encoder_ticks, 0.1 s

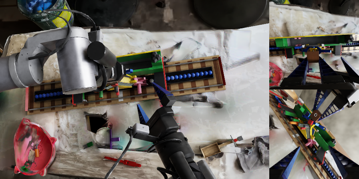R joints 9 -22 32 -79 -6 -26 -132, 334 -102 79, 83 52 -20, 49 -52 70, 103. L joints -70 23 -69 -87 51 85 4, 376 -3 144, 24 2 -97, 12 -99 1, 35. Camera 142 -205 855, 26 17 -95, 3 -99 -17
2151,1795,2413,1150,1979,1758,546,103,1254,2313,1260,1054,2630,3012,2093,35

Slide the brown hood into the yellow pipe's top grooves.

2151,1795,2413,1150,1979,1758,546,103,1250,2313,1260,1063,2632,3010,2098,0
